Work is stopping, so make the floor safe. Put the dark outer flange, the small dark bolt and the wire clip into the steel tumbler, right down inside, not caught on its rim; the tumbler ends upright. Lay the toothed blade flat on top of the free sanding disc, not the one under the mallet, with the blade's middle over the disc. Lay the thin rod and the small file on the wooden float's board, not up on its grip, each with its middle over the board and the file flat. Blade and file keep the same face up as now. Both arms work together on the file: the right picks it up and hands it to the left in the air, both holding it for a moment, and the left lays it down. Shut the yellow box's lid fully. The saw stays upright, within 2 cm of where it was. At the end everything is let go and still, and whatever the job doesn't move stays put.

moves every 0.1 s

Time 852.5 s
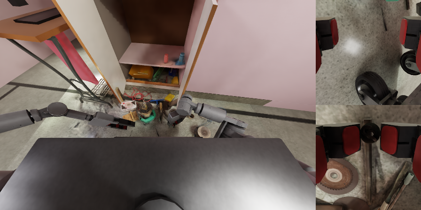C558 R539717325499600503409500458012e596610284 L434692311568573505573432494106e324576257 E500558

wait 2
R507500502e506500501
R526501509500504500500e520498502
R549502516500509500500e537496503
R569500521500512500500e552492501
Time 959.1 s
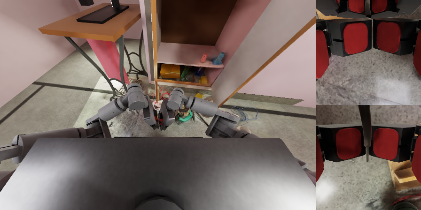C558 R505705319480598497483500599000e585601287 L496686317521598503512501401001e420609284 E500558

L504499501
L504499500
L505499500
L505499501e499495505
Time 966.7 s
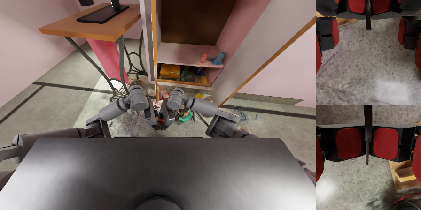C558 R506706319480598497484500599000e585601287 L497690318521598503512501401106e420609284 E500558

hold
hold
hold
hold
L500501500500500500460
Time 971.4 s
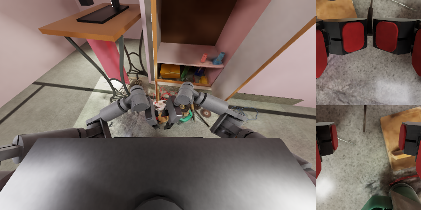C558 R516696322480598497483499599106e594601288 L498691319521598504512501401002e420609283 E500558

hold
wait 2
R500501500e501499500
R501502498500496501500e504500500
R502503496500491503500e510502500
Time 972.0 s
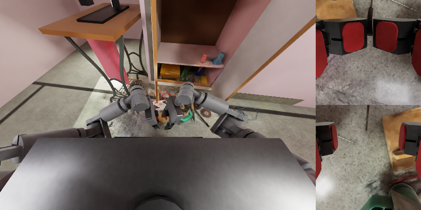C558 R517697321479598496479499598106e596601288 L498691319521598504512501401002e420609283 E500558

R503504494500487505500e516502499
R505505492500485506500e520503499
R505505490501483506500e522503498
R505505489502481507500e524503497
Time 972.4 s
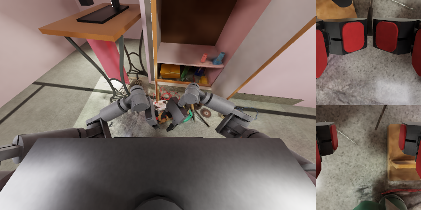C558 R518698318473596492460497591106e602602288 L498691319521598504512501401002e420609283 E500558

R506504488503480509500e528503496
R506503488503481509500e528502495
R506502488504481509500e526501495
R506501488504482509500e525501494
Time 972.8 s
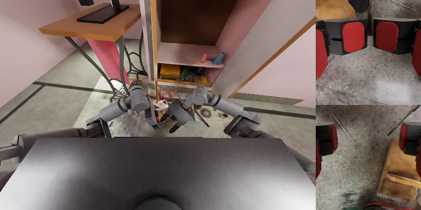C558 R520699313463592487434483573106e615603286 L498691318521598503511501401002e420609283 E500558

R507500490504484508500e523500494
R505499489504486507500e520500494
R504499491504488506500e517500494
R503500493503491505500e513499496
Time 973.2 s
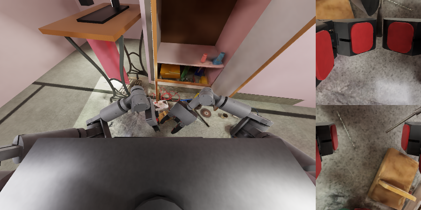C558 R522699310456589485424473559106e623603283 L498691317521598503510500401001e420609283 E500558

R502500495502495503500e508499497
R501500497e503500499
hold
hold
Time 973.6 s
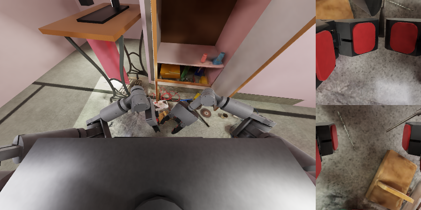C558 R522699309455588485423471557106e625603282 L498691317521598503510500401001e420609283 E500558

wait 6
R500500498500498501500e500500500
R501501496501495502500e503501498
R501502492503492504500e508502495
R502504489504489506500e513503492
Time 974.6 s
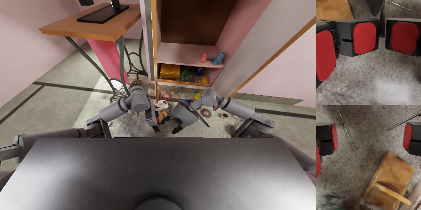C558 R523699309453587485421466552106e627603281 L499691316521598502509500400001e420609283 E500558

R503504488506486507500e515503490
R503504486508484509500e518504487 L499500502
R504504484509483510500e520504484 L499500503
R506503483509483510500e521503483 L499499503
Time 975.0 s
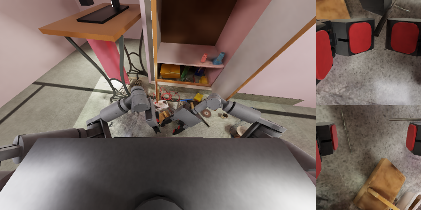C558 R524701306446583485420455540106e633605276 L500691315522598501509499400002e420609283 E500558

R506502483513479511500e521502483 L499499503
R507502480518473514500e525501480 L498500504
R509502477523468517500e532501473 L498500504
R512503473527463520500e538500467 L498500504
R514503471531459522500e544500462 L498500504
R516503469534457524500e548499458 L498500504
R517503467536455525500e550499455 L498500504
R518503467536454525500e551498455 L499500504
R518503467536454525500e551499455 L498500504
R518503467536454525500e551499455 L498500504
R518503467536454525500e551499455 L498500504
R518503467536454525500e551499455 L498500504
R518503467536454525500e551498455 L498500504
R518503467536454525500e551499455 L498500504
R518503467536454525500e551499455 L498500504
R518503467536454525500e551499455 L498500504
R518503467536454525500e551499455 L498500504
R517503467536455525500e548505450 L498500504
R517503467536455525500e548505450 L498500504
R517502468536456524500e548505451 L498500504
R517502468535456524500e547505451 L498500504
R517502468535457523500e547504451 L498500504
R516502469535457523500e547504452 L498500504
R516502469534458523500e547504452 L498500504
R516502469534458522500e547504453 L498500505
R516501470534459522500e547504453 L498500504
R515501470533460521500e546504453 L498500504
R515501471533460521500e546504454 L498500504
R515501471533461520500e546504454 L498500504
R515501471532462520500e545504455 L498500504
R514500472532463519500e545503455 L498500504
R514500473532463518500e545503456 L498500504
R514500473531464518500e545503456 L498500504
R514500474531465517500e544503457 L498500504
R513499474531466517500e544503457 L498500504
R513499475530466516500e544503457 L498500504
R513499475530467516500e543503458 L498500504
R513499475530467516500e544503458 L499500504
R513499475530467516500e543503458 L498500505
R513499475530467516500e544503458 L498500504
R513499475530467516500e543503458 L499500504
R513499475530467516500e544503458 L498500504
R513499475530467516500e544503458 L498500504
R513499475530467516500e543503458 L498500504
R513499475530467516500e544503458 L498500504
R512499477530467516500e542503459 L498500504
R512499478530467516500e541503460 L498500504
R511499480530467516500e540503461 L498500505
R511500482530467516500e539503462 L498500504
R510500483530467516500e538503463 L498500504
R510500485530467516500e537503464 L498500504
R510500485530467516500e537503464 L498500504
R510500485530467516500e537503464 L498500504
R510500485530467516500e537503464 L498500504
R510500485530467516500e537503464 L498500504
R510500485530467516500e537503464 L498500504
R510500485530467516500e537503464 L498500504
R510500485530467516500e537503464 L498500505
R510500485530467516500e537503464 L498500504
R510500485530467516500e537504464 L498499502
R510500485530467516500e537504464 L498498501
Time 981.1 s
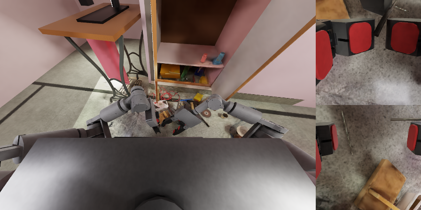C558 R525701305445582485420454539106e635605275 L499690314522598501509499400002e420610283 E500558

R510500485529468516500e537504464 L499498501
R510500485528469515500e535504465 L499499501
R509500485527470514500e534503467 L498499501
R509500486527470514500e532503468 L499498500
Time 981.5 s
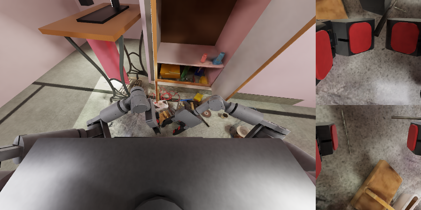C558 R525701305444582486420452535106e636605274 L500690313522598501509499400002e421610282 E500558

R509500486526472513500 L499499502
R509500487525473512500 L498500504
R508500487524473512500 L498500504
R508500487524473512500 L498500504
R508500487524473512500 L498500504
R508500487524473512500 L498500504
R508500487524473512500 L498500504
R508500487524473512500 L498500504
R507500488522475511500e524504474 L498500504
R506500491518480509500e519504479 L498500504
R504501494512486506500e512503486 L498500505
R502501498506493502500e504502494 L498500504
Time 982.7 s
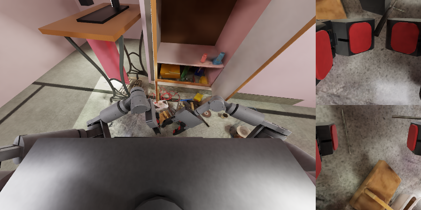C558 R525701305443581487420450533106e636605273 L500690313522598501509499400002e421610282 E500558

R500501502501499499500e497501501 L498500504
R498500502495504496500e489498510 L498500504
R498499500494505496500e490498510 L498500504
Re496499504 L498500503
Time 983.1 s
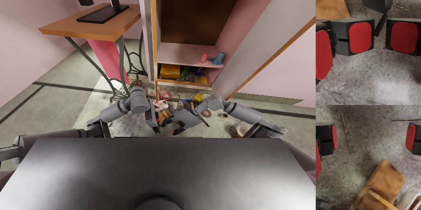C558 R524701305446583485420454539106e634605275 L499690314521598502510500401002e420610282 E500558

R500501498 L500499502
R500501498 L500499502
R500501498 L499500502
R500500498
R500500498
R500501498 L500500502
R500501498 L500500502
R500500498 L500499502
R500501499
R500501500
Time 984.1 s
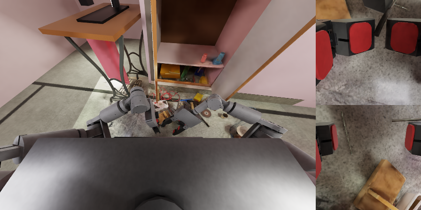C558 R524701305446583485420455539106e634605276 L498690314521598502510500400002e420610282 E500558

R500501500
R500501501
R500501501
R500501501
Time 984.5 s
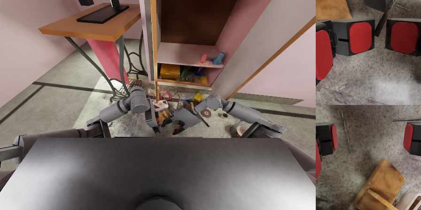C558 R524701306446583484420455538106e633605276 L498690315521598503510500401002e420610282 E500558

R500501501
R500501502
R499501502
R499501501
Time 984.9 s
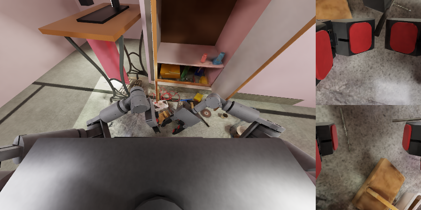C558 R524701307446583484419455538106e632605277 L498690315521598503511501401002e420610283 E500558

R500500502
R500501502
hold
hold
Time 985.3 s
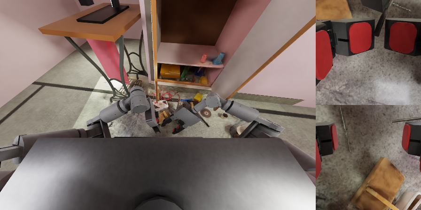C558 R524702308446583484419455538106e632605277 L498690315521598503511501401002e420610283 E500558

hold
hold
R500500501
R500500504
R500500505
